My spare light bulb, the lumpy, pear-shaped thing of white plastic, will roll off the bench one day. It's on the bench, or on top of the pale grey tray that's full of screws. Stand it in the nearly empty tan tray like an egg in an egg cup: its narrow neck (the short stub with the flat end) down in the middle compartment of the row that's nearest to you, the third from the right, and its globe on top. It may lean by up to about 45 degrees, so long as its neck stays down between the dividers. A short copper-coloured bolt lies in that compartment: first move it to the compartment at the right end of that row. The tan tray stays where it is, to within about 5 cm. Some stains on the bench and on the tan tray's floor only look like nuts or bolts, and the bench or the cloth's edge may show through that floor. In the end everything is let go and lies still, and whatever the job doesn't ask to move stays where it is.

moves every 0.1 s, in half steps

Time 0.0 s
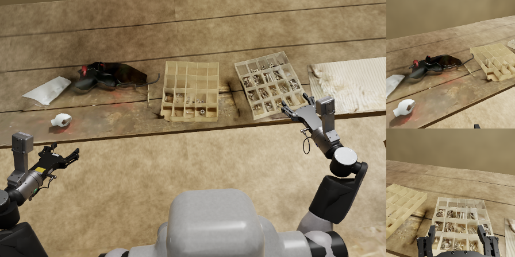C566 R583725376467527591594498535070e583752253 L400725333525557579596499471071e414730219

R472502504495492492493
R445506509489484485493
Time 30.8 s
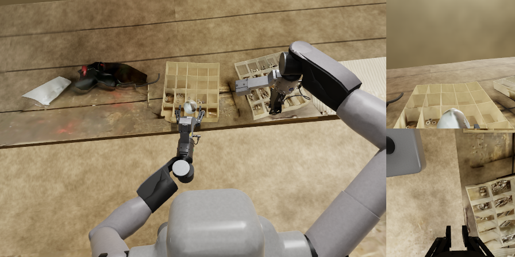C566 R566734369500600500505500600017e611651305 L496761388509514599600500491070e434744268

L500492500
L500494500
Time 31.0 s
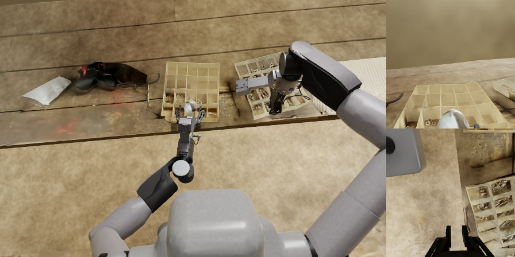C566 R566734369500600500505500600017e611651305 L497761388509514599600500491070e434744268

L500496500
L499492486
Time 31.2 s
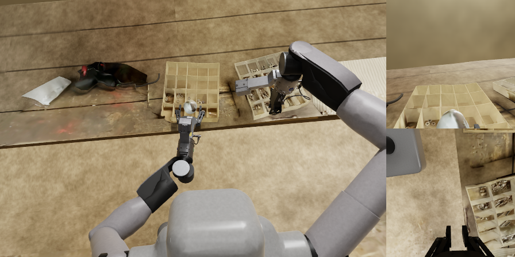C566 R566734369500600500505500600017e611651305 L497760387509513599600500491070e434744267

L498490470
L495486448
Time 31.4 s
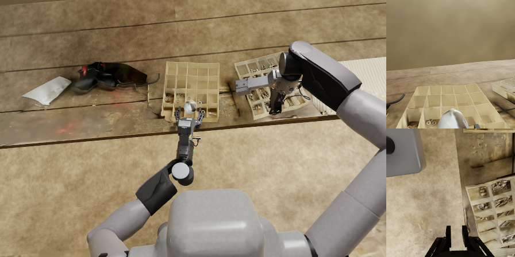C566 R566734369500600500505500600017e611651305 L496759384509513599600500491070e432744265

L494484434
L495470426
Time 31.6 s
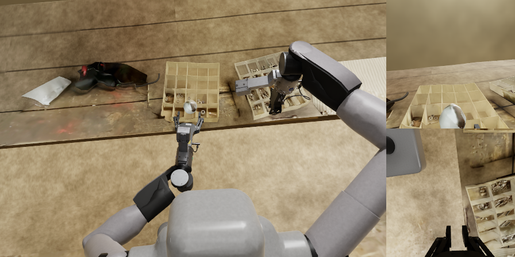C566 R566734369500600500505500600017e611651305 L495757377509513599600500491070e429744261

L495458426
L498456438e483500455
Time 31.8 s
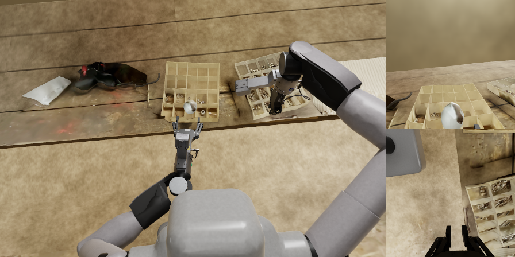C566 R566734369500600500505500600017e611651305 L495752370509513599600500491070e426744257

L499464452e490502461
L496482474
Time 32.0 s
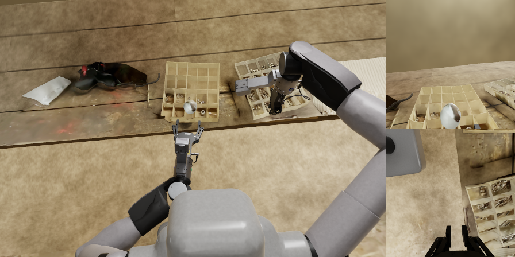C566 R566734369500600500505500600017e611651305 L495749366509513599600500491070e426744254

L497494492
hold
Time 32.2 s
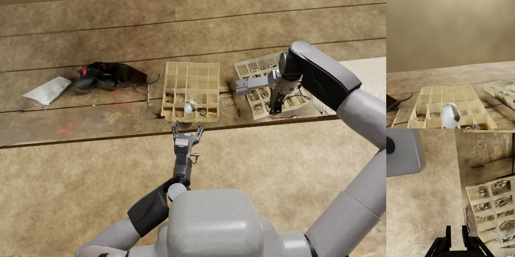C566 R566734369500600500505500600017e611651305 L495749366509513599600499491070e425744254

hold
hold
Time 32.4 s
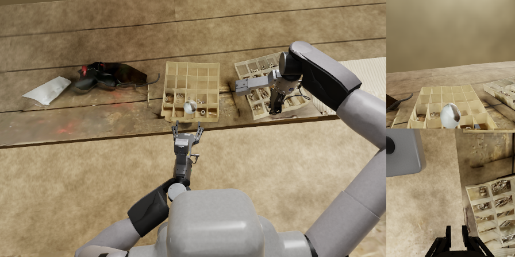C566 R566734369500600500505500600017e611651305 L495749366509513599600499491070e425744254

hold
hold
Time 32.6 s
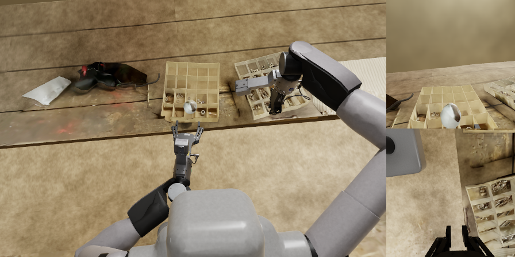C566 R566734369500600500505500600017e611651305 L495749366509513599600500491070e425744254

hold
hold
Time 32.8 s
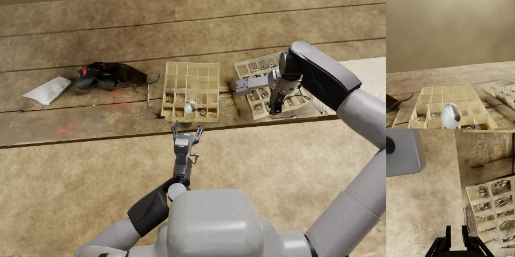C566 R566734369500600500505500600017e611651305 L495749366509513599600500491070e425744254

hold
hold
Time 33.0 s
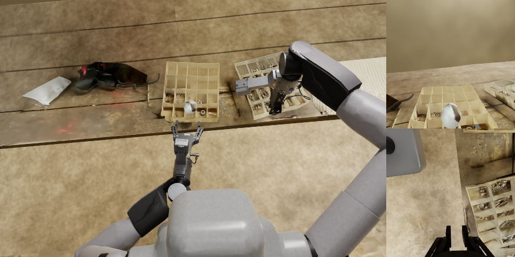C566 R566734369500600500505500600017e611651305 L495749366509513599600500491070e425744254

hold
hold
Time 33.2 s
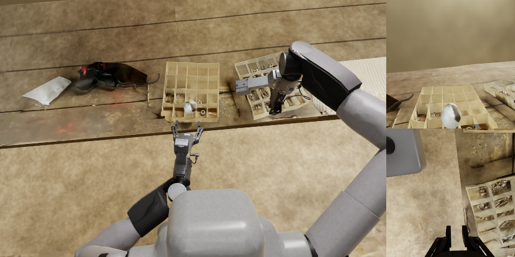C566 R566734369500600500505500600017e611651305 L495749366509513599600500491070e425744254

done
